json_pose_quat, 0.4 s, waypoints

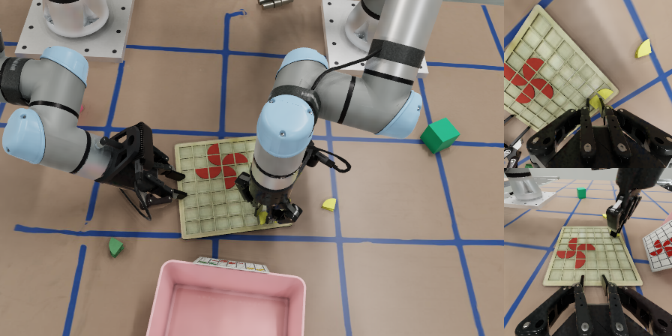R 456 -83 19, -11 70 -70, 99 16 0, 40. L 513 87 22, 0 0 -100, 58 82 0, 23. Camera 866 10 817, -50 6 -87, 0 100 7
{"right": {"position": [0.456, -0.083, 0.019], "rotation": [0.291, -0.599, -0.702, -0.251], "gripper": 0.040}, "left": {"position": [0.513, 0.087, 0.022], "rotation": [0.001, -0.304, -0.953, -0.001], "gripper": 0.023}}

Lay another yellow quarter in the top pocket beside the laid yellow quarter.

{"right": {"rotation": [0.293, -0.600, -0.702, -0.249], "gripper": 0.039}, "left": {"position": [0.512, 0.087, 0.021], "rotation": [0.002, -0.303, -0.953, -0.001], "gripper": 0.038}}
